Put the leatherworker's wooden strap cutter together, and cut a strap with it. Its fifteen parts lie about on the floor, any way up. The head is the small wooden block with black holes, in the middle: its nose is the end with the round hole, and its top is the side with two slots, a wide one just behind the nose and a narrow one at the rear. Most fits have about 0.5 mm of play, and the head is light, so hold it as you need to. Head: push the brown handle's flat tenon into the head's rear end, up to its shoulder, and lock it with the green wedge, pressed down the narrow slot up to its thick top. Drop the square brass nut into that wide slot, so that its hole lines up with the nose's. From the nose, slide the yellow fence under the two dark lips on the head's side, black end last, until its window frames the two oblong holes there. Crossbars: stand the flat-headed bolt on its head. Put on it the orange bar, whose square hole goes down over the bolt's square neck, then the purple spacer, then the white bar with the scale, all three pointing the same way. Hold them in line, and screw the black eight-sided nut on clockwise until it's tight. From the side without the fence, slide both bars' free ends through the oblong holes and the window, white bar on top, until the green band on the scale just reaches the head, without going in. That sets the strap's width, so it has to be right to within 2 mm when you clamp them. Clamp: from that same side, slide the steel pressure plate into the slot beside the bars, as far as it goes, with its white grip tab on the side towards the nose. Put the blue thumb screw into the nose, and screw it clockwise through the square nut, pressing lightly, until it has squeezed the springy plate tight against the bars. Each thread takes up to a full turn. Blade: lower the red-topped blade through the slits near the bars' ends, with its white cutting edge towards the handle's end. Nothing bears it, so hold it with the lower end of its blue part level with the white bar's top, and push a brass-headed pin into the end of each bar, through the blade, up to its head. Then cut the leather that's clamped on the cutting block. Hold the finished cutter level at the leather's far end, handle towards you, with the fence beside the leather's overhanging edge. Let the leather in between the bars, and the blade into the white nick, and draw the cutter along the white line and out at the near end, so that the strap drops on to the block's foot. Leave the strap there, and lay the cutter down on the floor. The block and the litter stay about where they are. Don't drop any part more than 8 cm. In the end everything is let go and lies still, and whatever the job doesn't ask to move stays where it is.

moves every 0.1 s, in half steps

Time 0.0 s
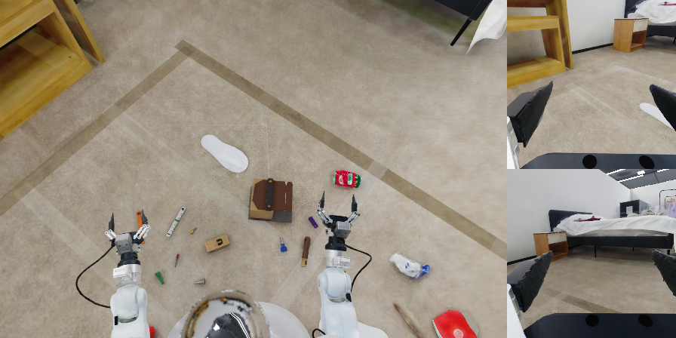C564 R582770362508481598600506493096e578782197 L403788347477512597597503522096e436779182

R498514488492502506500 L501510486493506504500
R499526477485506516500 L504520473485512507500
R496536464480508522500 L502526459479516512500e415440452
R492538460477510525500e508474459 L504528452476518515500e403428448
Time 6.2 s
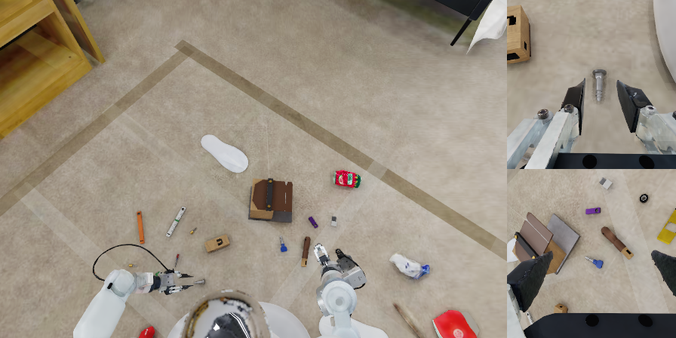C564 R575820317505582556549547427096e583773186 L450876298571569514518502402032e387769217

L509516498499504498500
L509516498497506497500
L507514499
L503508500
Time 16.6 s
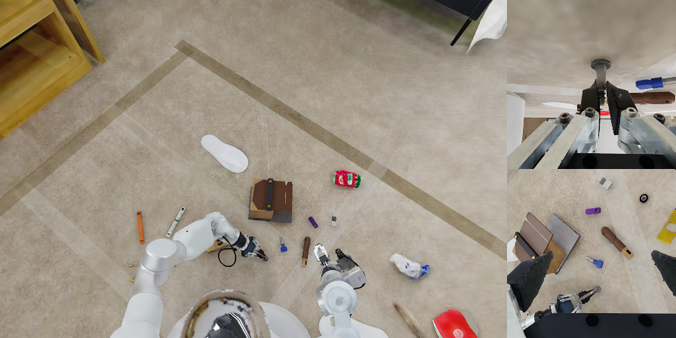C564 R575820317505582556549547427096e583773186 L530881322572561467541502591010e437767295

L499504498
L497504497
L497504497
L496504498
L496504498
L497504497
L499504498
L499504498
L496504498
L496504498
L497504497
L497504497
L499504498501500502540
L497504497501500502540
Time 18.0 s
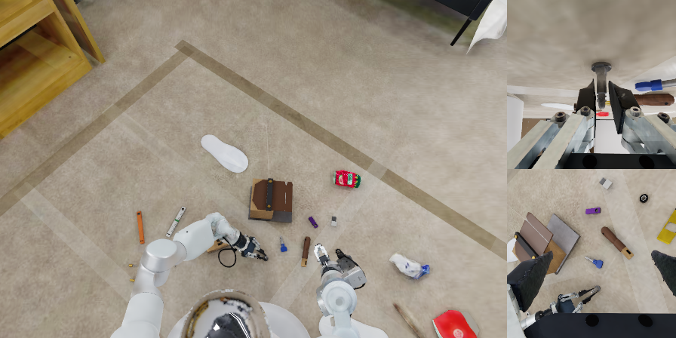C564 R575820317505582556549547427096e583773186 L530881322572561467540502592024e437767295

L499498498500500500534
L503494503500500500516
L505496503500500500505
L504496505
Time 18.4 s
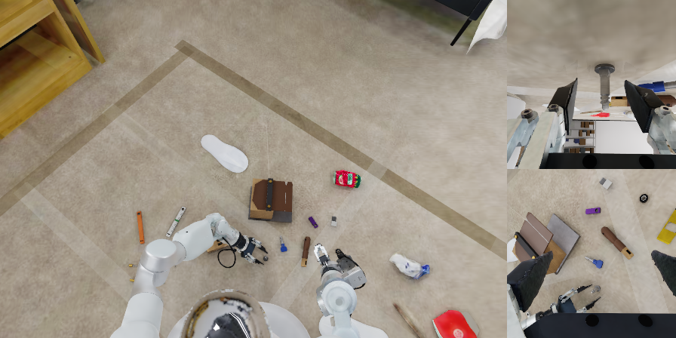C564 R575820317505582556549547427096e583773186 L529882321572562467540503592049e437767295

L503496503
hold
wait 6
L500500503
L498500504
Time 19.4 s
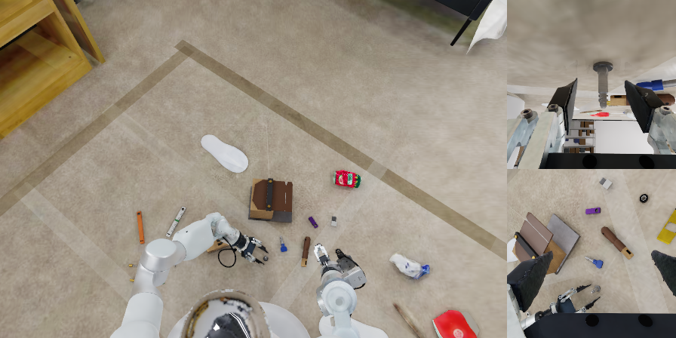C564 R575820317505582556549547427096e583773186 L530881322572562467540503592049e437767295

L498502504500500500460
L501500502502500499460
L503500500499500498460
L502500496499502498479
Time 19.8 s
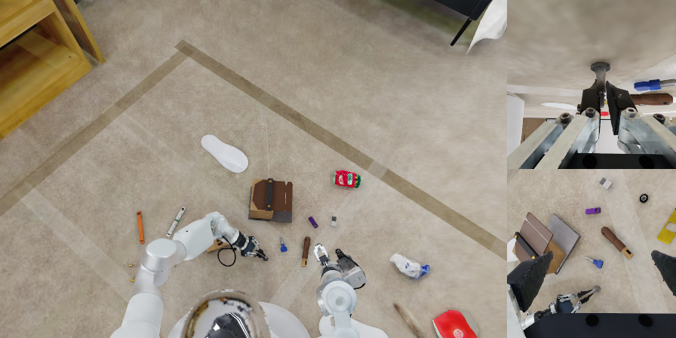C564 R575820317505582556549547427096e583773186 L529881322572561467540502592009e437767295

L502502499500500500492
L500502497500500500492
L499502496500500500492
L499502498500490500492
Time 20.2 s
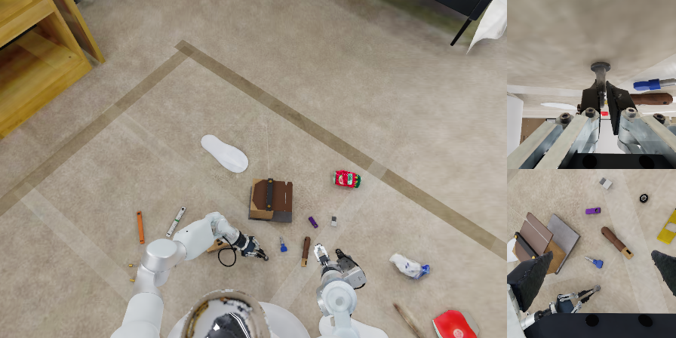C564 R575820317505582556549547427096e583773186 L530881323573561468538502592009e436767295

L499502498500478500492
L498500494500468500492
L498500491498464501492
L500500487497464500492
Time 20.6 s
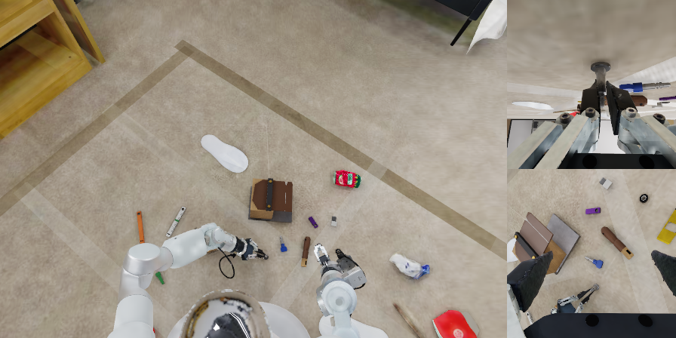C564 R575820317505582556549547427096e583773186 L530881325578561487515502599009e424767291

L500500487499464498492
L500500487499462498492
L501500486497462500492
L502500487497468500492
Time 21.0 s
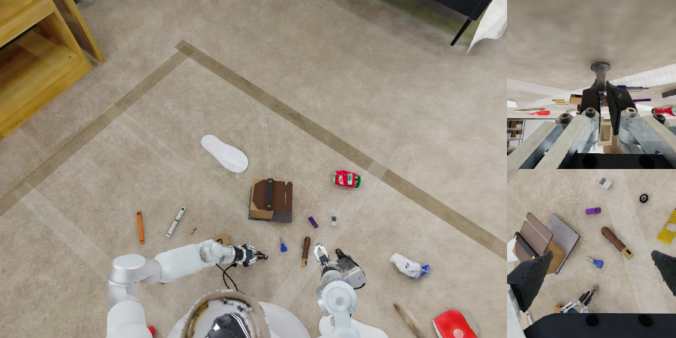C564 R575820317505582556549547427096e583773186 L530881326579561509487502599009e414769284

L502500487499474498492
L502500490500486500540
L501502492498496501540
L500500500500500500535
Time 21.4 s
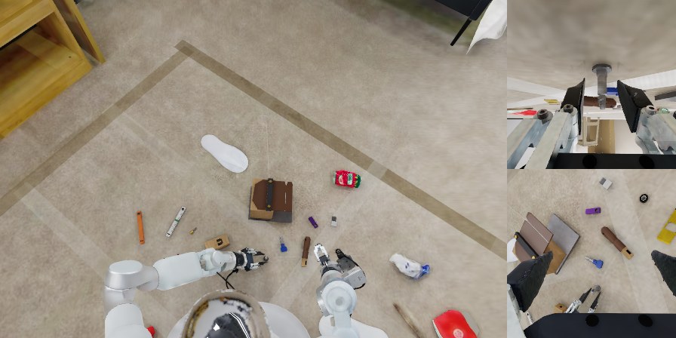C564 R575820317505582556549547427096e583773186 L530881324578561516479502598039e412771280

L500498503500500500516
L500498503500500500505
hold
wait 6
L490472498
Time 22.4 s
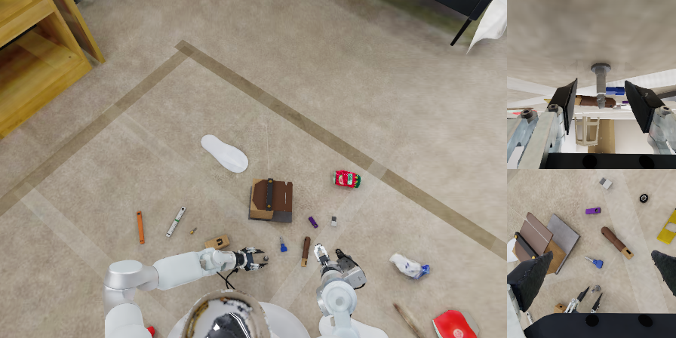C564 R575820317505582556549547427096e583773186 L529880324577561515479502598049e411770280

L480444496
L490420516499492493491
L507410530497486484491
L524414550495480478493
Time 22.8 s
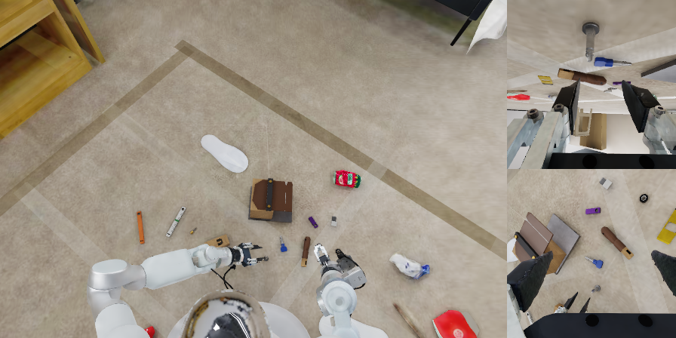C564 R575820317505582556549547427096e583773186 L527867328579558519474505596043e403766280

L530426566493474477500
L537430571494472474500
L537434565494474474500
L531436568492474475500
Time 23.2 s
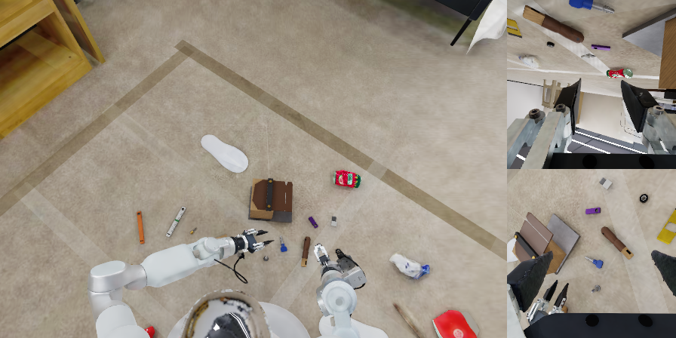C564 R575820317505582556549547427096e583773186 L534850344584543534456518588041e404767278

L522438573492472475500
L511440572492472475500
L501444570492472475500
L491444573492472475500
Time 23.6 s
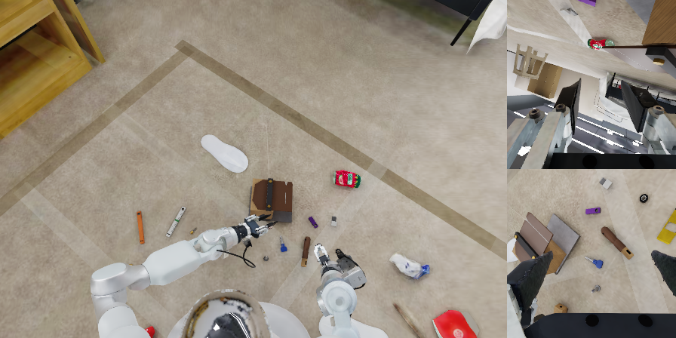C564 R575820317505582556549547427096e583773186 L534836360582529549444532576041e406770277

L487446571492472475500
L484446571492472475500
L485448568489474475500
L479450568489474475500
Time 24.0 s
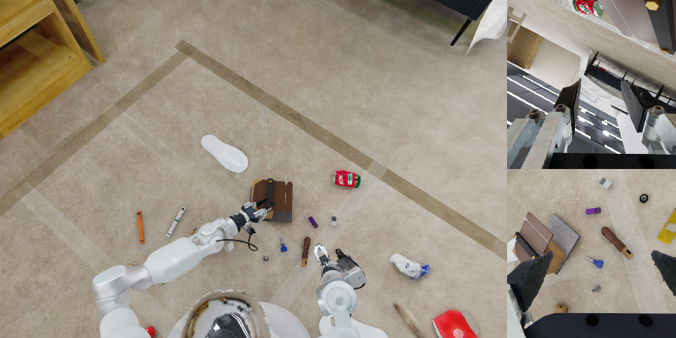C564 R575820317505582556549547427096e583773186 L530825376576519563437548561041e407772275

L472452569492472475500e516522481
L465464558491474477500e513522478
L460470552489476478500
L467480538493482485500
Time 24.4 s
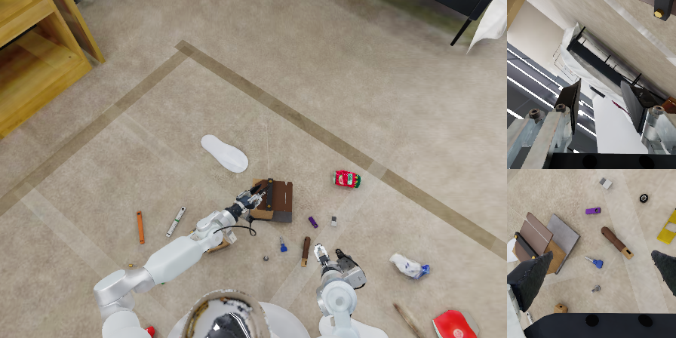C564 R575820317505582556549547427096e583773186 L522816388566511574437562547041e409775272

L467482536496482485500
L461482538492480481500
L466486534493484485500
L463484537493484485500
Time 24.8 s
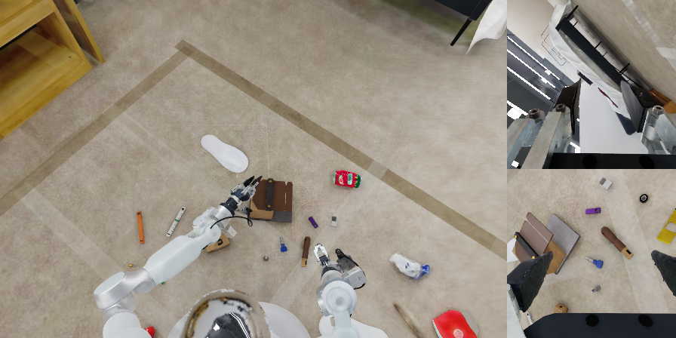C564 R575820317505582556549547427096e583773186 L515813395558508581439570537041e410776270

L458482541490480479500
L465486533493482485500
L462490530493482485500
L452488533490480479500
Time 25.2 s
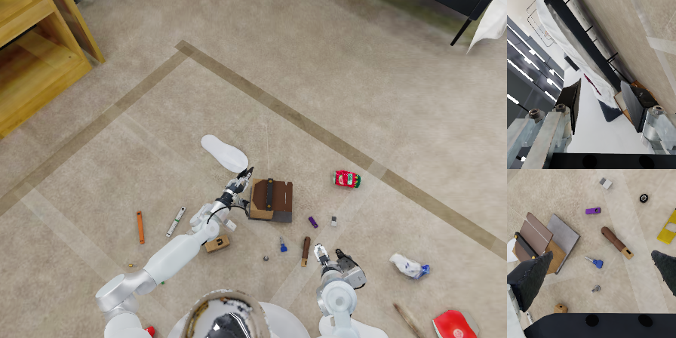C564 R575820317505582556549547427096e583773186 L504809403547506588445580524041e411778269

L461490528493484485500
L455496525493484485500
L446502523490480479500
L452504517493484485500
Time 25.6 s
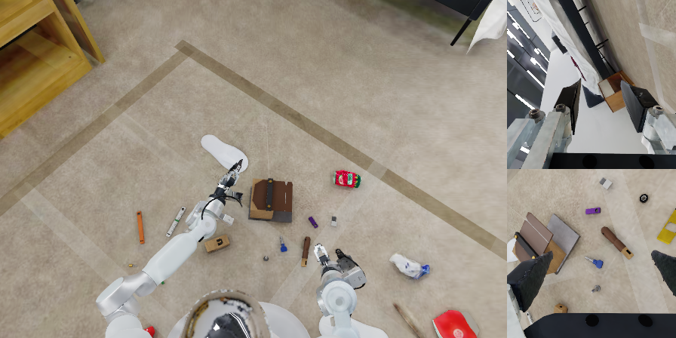C564 R575820317505582556549547427096e583773186 L494808408537505593453587514041e412779267

L452504517493484485500
L441504524490480479500
L452506517491484484500
L450508516491484484500
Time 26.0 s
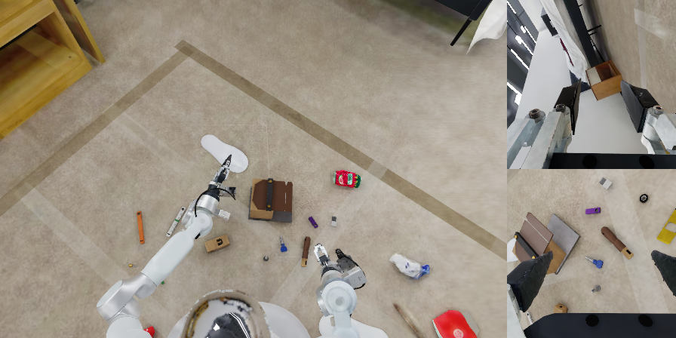C564 R575820317505582556549547427096e583773186 L482808412525507597464593503041e413781265

L440508519489480481500
L450506516493484485500
L451508513493484485500
L441518511490480479500
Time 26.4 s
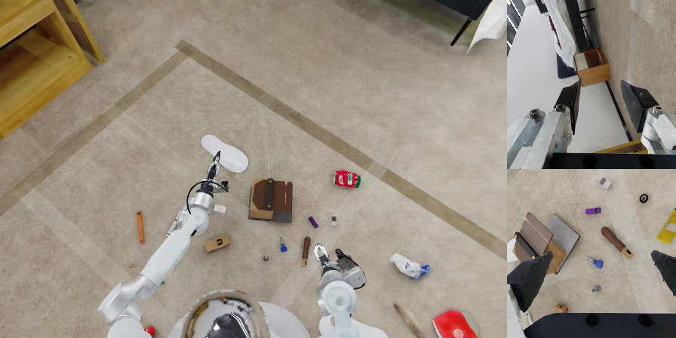C564 R575820317505582556549547427096e583773186 L470809416514510599477597493041e414782263

L451514507491484484500e513512484
L449518502491484484500
L442524500490482479500
L451522497491486484500
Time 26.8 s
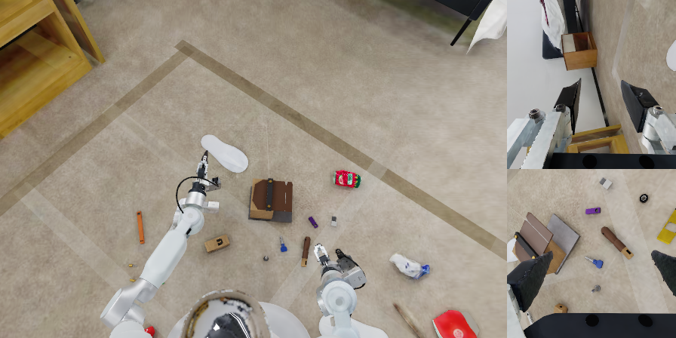C564 R575820317505582556549547427096e583773186 L458813416503515599491598486041e416784260

L451522497491484484500
L441526498490480479500
L451522497493486482500
L449524496491486484500
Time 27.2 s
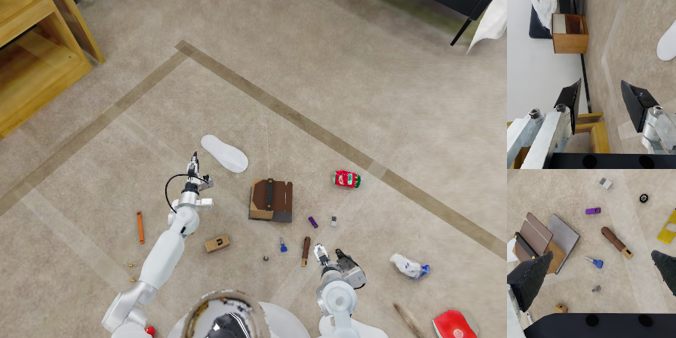C564 R575820317505582556549547427096e583773186 L449816416495519598504598481041e417785258

L440530494490482479500
L449524496491484484500
L453528490491484484500
L454530486492484481500
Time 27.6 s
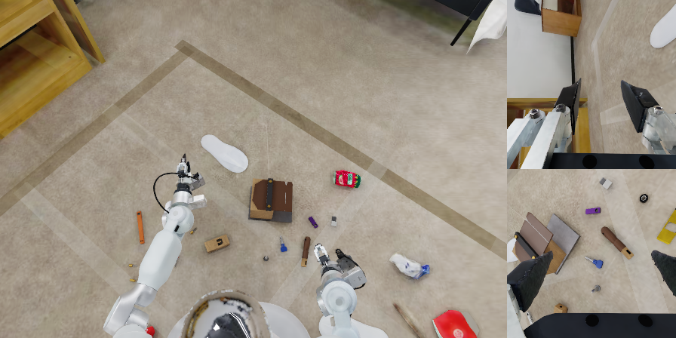C564 R575820317505582556549547427096e583773186 L437821415487526596519595476041e418787256

L456532485493486482500
L475520492495492491500
L482518491496494493500
L482520489495492491500
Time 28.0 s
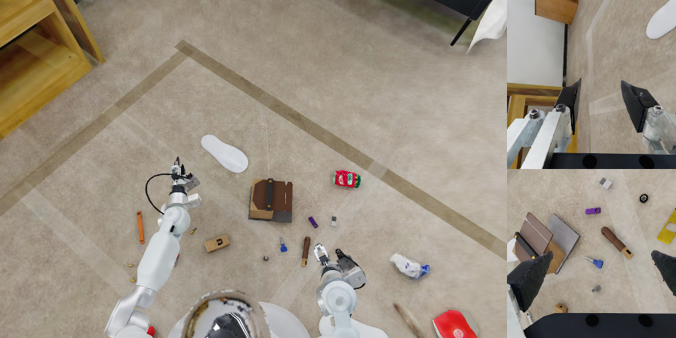C564 R575820317505582556549547427096e583773186 L430826412482531593530592475041e419788254

L481522487495492491500
L488516489496494493500
L489514491498496494500
L492512494498496494500
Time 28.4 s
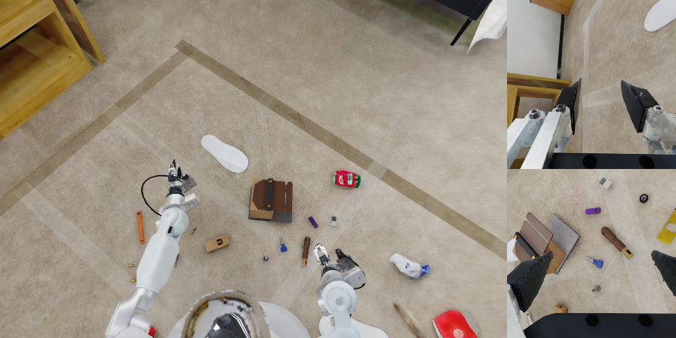C564 R575820317505582556549547427096e583773186 L426828411479534592535590475041e420788253

L492512494498496494500
L494514492498496494500
L492516491496496495500
L496512493
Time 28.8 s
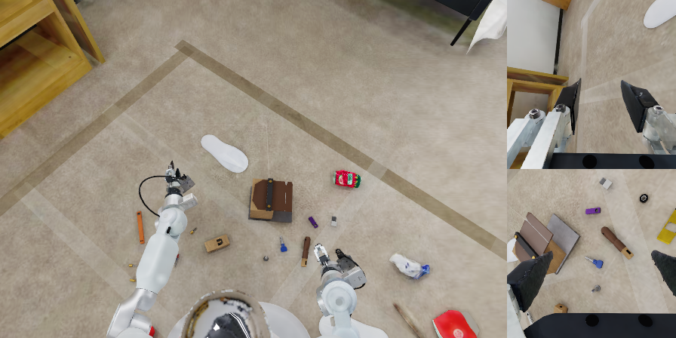C564 R575820317505582556549547427096e583773186 L424830410478536591539589475041e421788252

L502508496
L503506497
L503506497
L503506497
L503504497
L503504497
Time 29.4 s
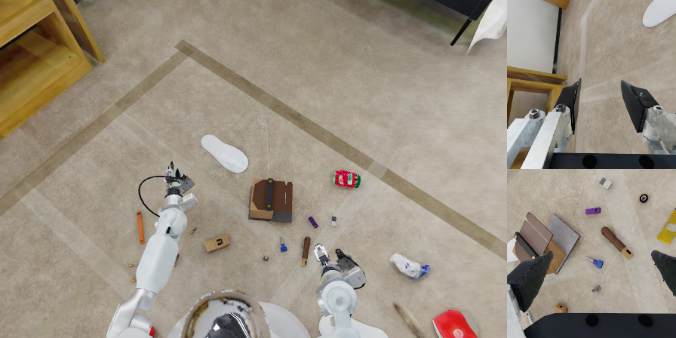C564 R575820317505582556549547427096e583773186 L424830409478536591539588474041e421789252

L502502499
L503502500
hold
L477516488497492490500
L451532479493484480500
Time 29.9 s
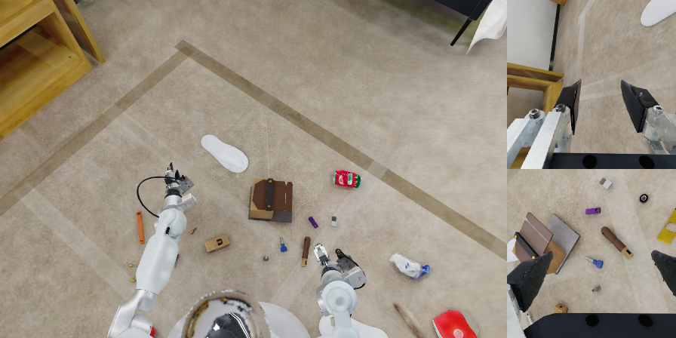C564 R575820317505582556549547427096e583773186 L422833408477539589545586474041e421789251

L452530480494486484500
L455530481494484484500
L451538473492482478500
L457532477493486482500
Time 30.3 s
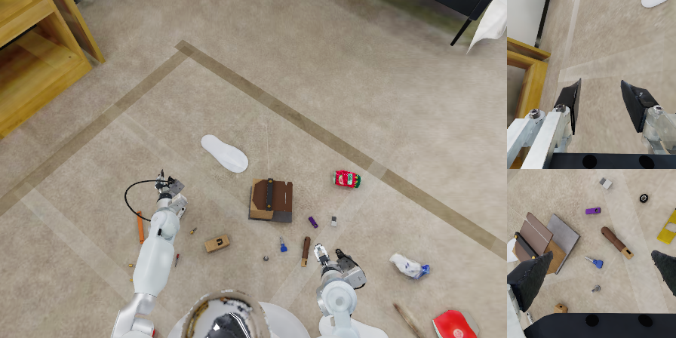C564 R575820317505582556549547427096e583773186 L413840403473547584559577476041e423790248

L454530474494484481500
L456538467493482477500
L463532471494484484500
L464530470496484483500
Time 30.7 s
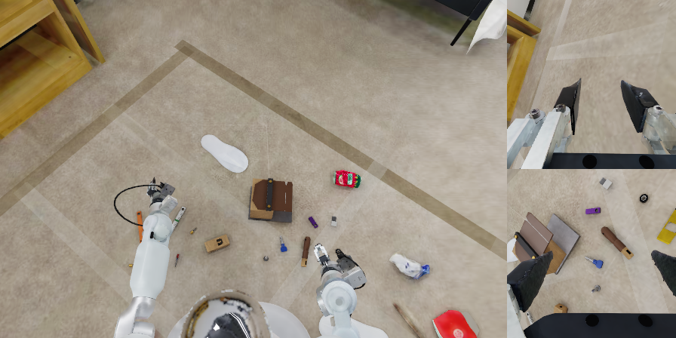C564 R575820317505582556549547427096e583773186 L405847397471554579571567481041e424791246

L466538463496482477500
L467532468496486483500e496502485
L467532468496486483500e494500487
L459536461493482480500
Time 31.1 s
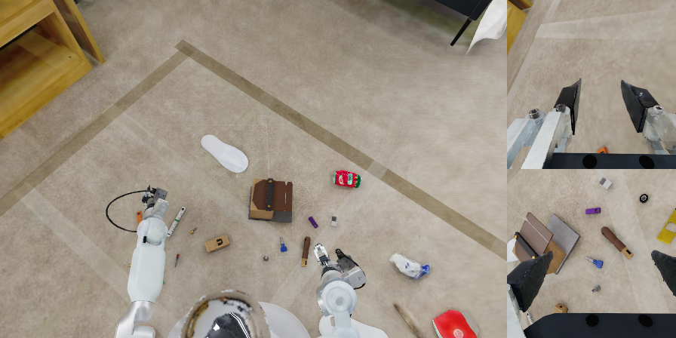C564 R575820317505582556549547427096e583773186 L401853391471560575581557486041e425791243

L465534464494484484500
L472532466496486483500
L468538459495482475500
L467532465496484483500
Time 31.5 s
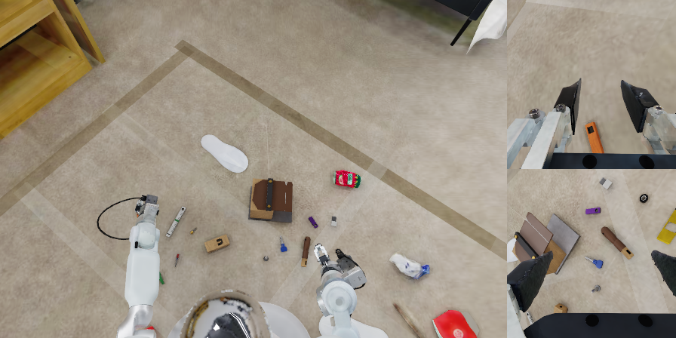C564 R575820317505582556549547427096e583773186 L394861381472568568591542496041e427792240

L470530462497484481500e494500484
L474536454498480476500e495500478
L469526461496486485500
L475526461497486484500
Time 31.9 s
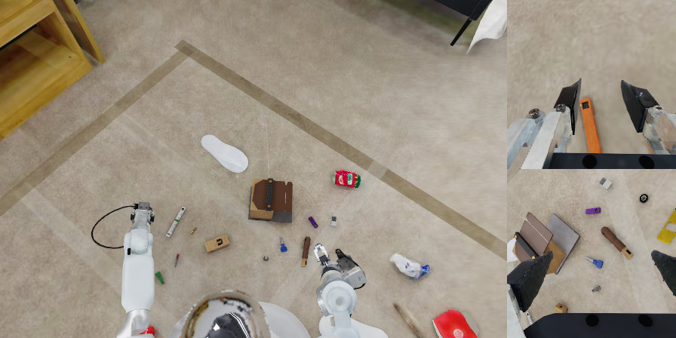C564 R575820317505582556549547427096e583773186 L390868373475573564596529506041e426792237

L475530455499480477500
L479526460499484483500
L483522467498488486500e490498482
L484522469500488484500e486496483
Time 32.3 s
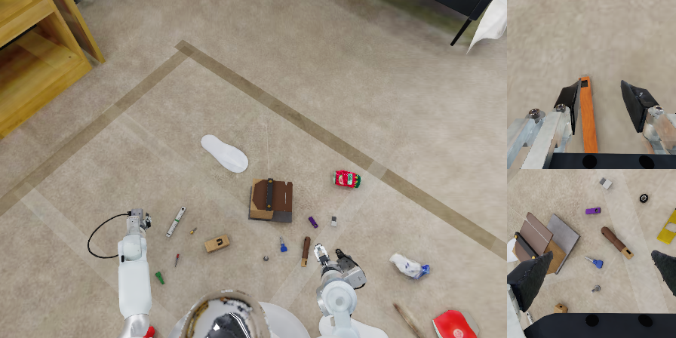C564 R575820317505582556549547427096e583773186 L387873366478576561598515516041e427793234

L479522466497488487500
L484520472498490488500
L489514481499492490500
L492514481499494493500e485496489
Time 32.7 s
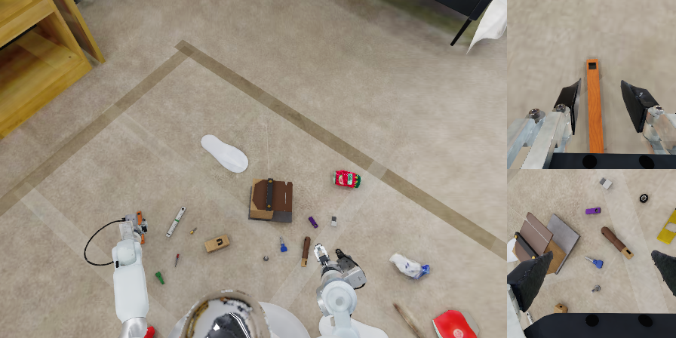C564 R575820317505582556549547427096e583773186 L385876361481579559597507523041e427793232

L493510485499494493500e480494488
L490510485499496496500
L494510487499496496500
L493510485499496496500
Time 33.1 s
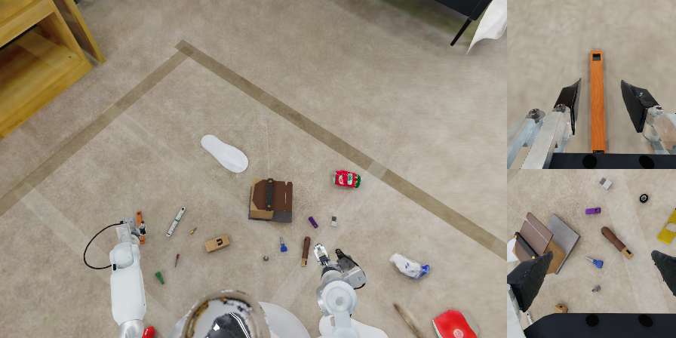C564 R575820317505582556549547427096e583773186 L384878358482579558597503526041e424792230

L494508490499496496500
L496506493e485496495
L500504497e485496495
hold
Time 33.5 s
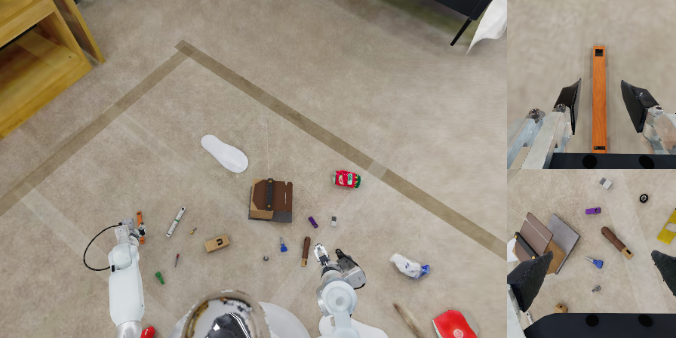C564 R575820317505582556549547427096e583773186 L384878357482580557596501527041e423792229

hold
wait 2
L497522503
L496544508
L498548507
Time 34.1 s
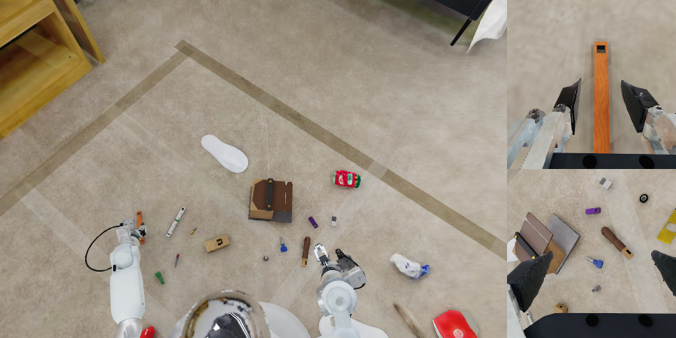C564 R575820317505582556549547427096e583773186 L383884358482580558596502527041e423792232

L499542508
L501530507
L501520504e485494510
L503508503500500500460e484496503
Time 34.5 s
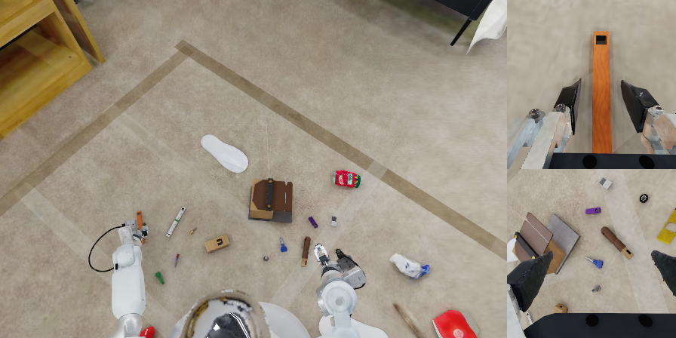C564 R575820317505582556549547427096e583773186 L383889359482580557596502528036e422791235

L498502501500500503460
L503498503500500500470
L503498503500500500483
L503498503502500499483
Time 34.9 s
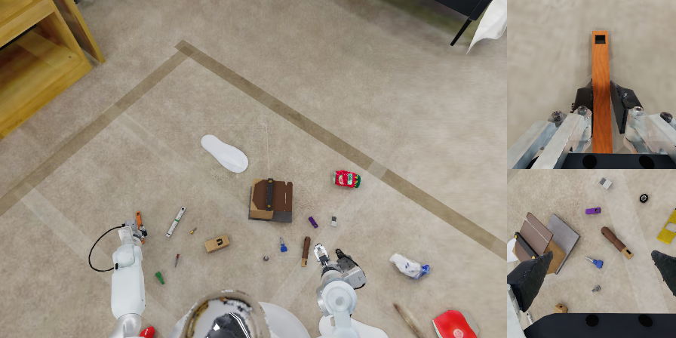C564 R575820317505582556549547427096e583773186 L382889359482580557596502528018e421791234

L503498503502500499483
L504472502
L504444502500502500490
L527438498501512502490
L546446492503522500490
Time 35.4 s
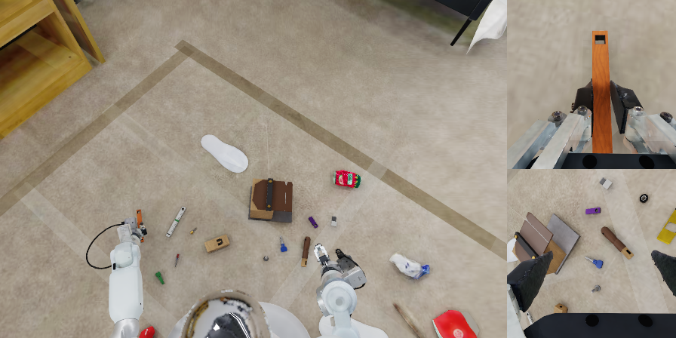C564 R575820317505582556549547427096e583773186 L387881358485580558597502522018e419790230

L549466487500522500490e468486459
L551480486501524502490e464484467
L562490484501528502490
L563500478498526501490
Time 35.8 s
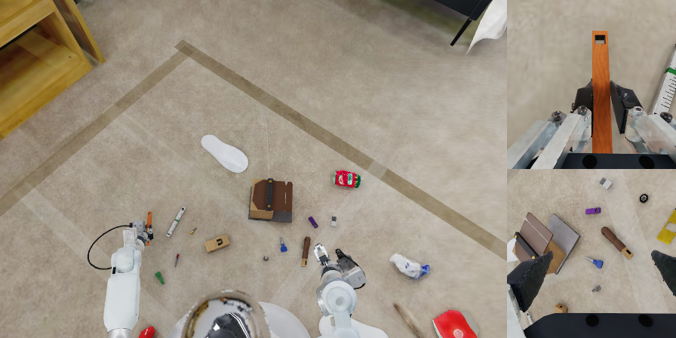C564 R575820317505582556549547427096e583773186 L398877355496580560600502505018e414788223

L563496481500526500490
L567494483501528502490
L558496482501526502490
L563496481500526500490e467482489
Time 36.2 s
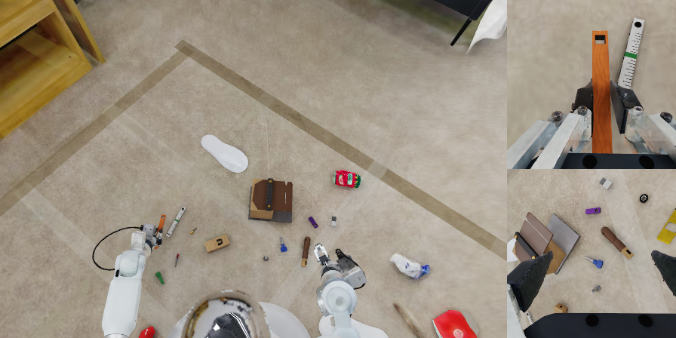C564 R575820317505582556549547427096e583773186 L411877351507580560599502487018e409786220

L564496480500528500490e462480493
L563496481500528500490
L564498480500528500490
L567496480500528500490
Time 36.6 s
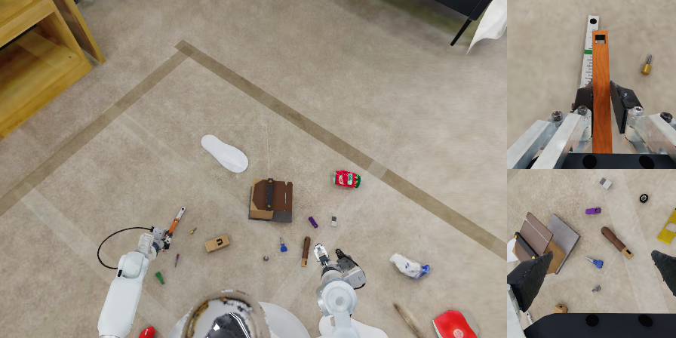C564 R575820317505582556549547427096e583773186 L423876348518580557595502467018e404782219

L561498479500526500490
L563496481501526502490
L565496481501528502490
L562494484500526500490
